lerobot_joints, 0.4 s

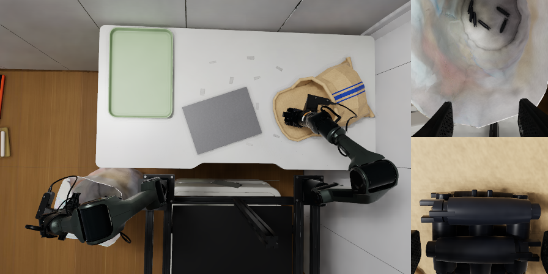R joints 14 103 -42 -15 27 39, 292 -256 42, 19 -4 -98, -19 -98 1, 85. L joints 106 104 -54 5 39 25, -98 615 80, -10 10 -99, 96 -24 -12, 43. Camera 160 190 1116, 4 -6 -100, 2 -100 6
{"right_j1.pos": 14.2, "right_j2.pos": 103.0, "right_j3.pos": -42.4, "right_j4.pos": -15.2, "right_j5.pos": 27.0, "right_j6.pos": 39.2, "right_grip.pos": 85, "left_j1.pos": 106.1, "left_j2.pos": 103.8, "left_j3.pos": -53.8, "left_j4.pos": 5.2, "left_j5.pos": 38.9, "left_j6.pos": 25.4, "left_grip.pos": 44}

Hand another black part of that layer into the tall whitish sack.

{"right_j1.pos": 14.2, "right_j2.pos": 103.0, "right_j3.pos": -42.3, "right_j4.pos": -15.4, "right_j5.pos": 27.0, "right_j6.pos": 39.6, "right_grip.pos": 30, "left_j1.pos": 97.2, "left_j2.pos": 98.9, "left_j3.pos": -50.0, "left_j4.pos": 4.2, "left_j5.pos": 41.4, "left_j6.pos": 19.3, "left_grip.pos": 44}
